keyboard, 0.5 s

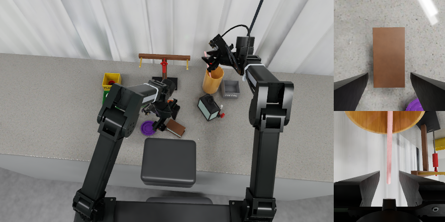R 176 725 635, -66 49 57, -66 -2 -75, 36. L 17 886 380, 25 95 -16, -55 0 -83, 65. Camera 920, 0 89 45, 100 0 0

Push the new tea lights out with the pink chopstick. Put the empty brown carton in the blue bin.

R> a2 f1 w1 x36 L> d1 f2 s1 x31
